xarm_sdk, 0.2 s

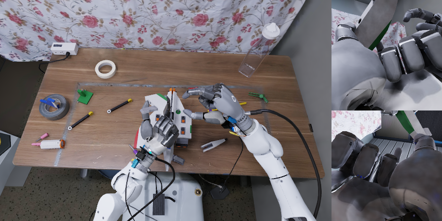R 412 -54 443, 2 99 -14, -68 -9 -72, 31, tips -39 -147 233, -36 -186 234, -13 -144 135, 8 -147 132, 28 -154 129. L 433 33 411, 46 4 89, 41 -89 -18, 48, tips -64 138 226, -65 198 227, -25 147 126, -5 154 128, 13 161 121. Camera 149 4 947, 43 0 -90, 2 -100 1
right.set_servo_cartesian([412.4, -54.3, 442.7, -101.2, 42.5, -8.8])
right.set_gripper_position(284)
right.move_thumb(-39.5, -146.9, 232.8)
right.move_index(-36.1, -186.2, 234.4)
right.move_middle(-13.0, -144.2, 134.9)
right.move_ring(7.9, -146.9, 131.7)
right.move_little(28.5, -154.0, 128.9)
left.set_servo_cartesian([432.6, 33.2, 410.8, -11.1, -24.9, -150.5])
left.set_gripper_position(424)
left.move_thumb(-64.0, 137.8, 226.1)
left.move_index(-65.1, 198.4, 226.7)
left.move_middle(-24.8, 147.1, 125.9)
left.move_ring(-5.4, 153.7, 128.3)
left.move_little(12.7, 160.8, 120.6)

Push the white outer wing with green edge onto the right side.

right.set_servo_cartesian([405.8, -30.1, 448.4, -101.2, 40.2, -7.8])
right.set_gripper_position(310)
right.move_thumb(-39.0, -147.7, 232.6)
right.move_index(-36.0, -186.1, 234.4)
left.set_servo_cartesian([432.6, 33.2, 410.7, -11.1, -24.9, -150.4])
left.set_gripper_position(5)
left.move_thumb(-64.4, 137.0, 226.1)
left.move_index(-65.2, 198.6, 226.7)
